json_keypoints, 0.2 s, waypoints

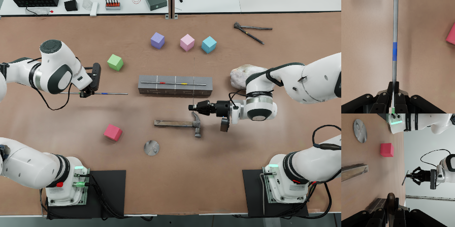R 265 -75 162, 13 97 -19, 2 19 98, 12. L 365 413 136, 0 -1 -100, -100 4 0, 7. Camera -87 20 1037, 35 0 -94, -1 -100 -1
{"right": {"points": [249.7, -191.5, 184.5, 264.5, -77.6, 146.1, 265.0, -71.6, 177.8]}, "left": {"points": [364.9, 415.1, 256.0, 351.4, 413.9, 136.1, 378.1, 413.0, 136.0]}}

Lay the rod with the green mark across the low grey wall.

{"right": {"points": [249.4, -190.8, 184.1, 263.7, -75.7, 151.5, 264.2, -72.0, 171.5]}, "left": {"points": [383.5, 323.2, 256.1, 373.8, 323.3, 136.0, 393.9, 323.2, 136.1]}}
